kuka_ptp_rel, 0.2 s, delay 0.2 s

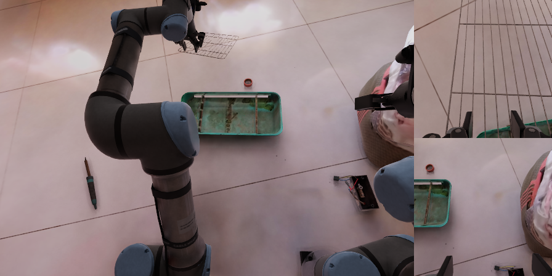R joints -72 -53 -112 -78 83 17, 369 -338 429, 47 1 -88, -2 -100 -2, 88. L joints -88 -126 -58 -75 90 15, 795 180 247, 18 0 -98, -21 -98 -4, 46. Camera 10 3 962, 46 11 -88, 4 -99 -11

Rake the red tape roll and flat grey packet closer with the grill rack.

L: PTP_REL {A1 3.16, A2 -4.22, A3 4.18, A4 4.22, A5 -1.09, A6 -0.78}
L: GRIP(5.2)
